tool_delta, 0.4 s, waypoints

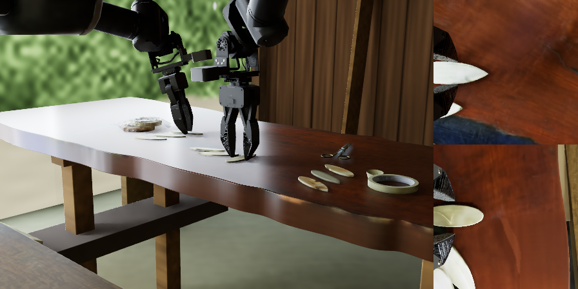R 53 289 1183, 1 100 -1, -69 2 73, 43. L -86 287 1483, 27 96 -10, -31 -1 -95, 29. Camera 300, 0 22 98, 100 0 0

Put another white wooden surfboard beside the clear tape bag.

R500500500500500500481 L500500500500500500514
